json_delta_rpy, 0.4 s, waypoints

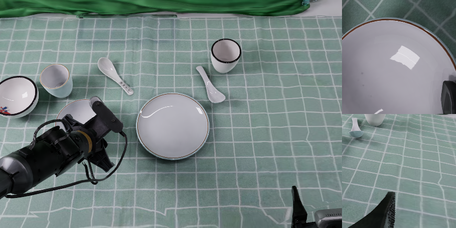R 171 -284 134, 93 5 -37, 12 -98 17, 99. L 289 173 58, 43 -6 -90, -67 -69 -27, 5. Camera 22 1 761, 43 1 -90, 3 -100 0

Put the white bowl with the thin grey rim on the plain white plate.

{"left": {"position": {"x": 4.5, "y": -2.7, "z": 21.0}, "rotation": {"roll": -0.5, "pitch": -1.4, "yaw": -0.2}, "grip": 0.00}}
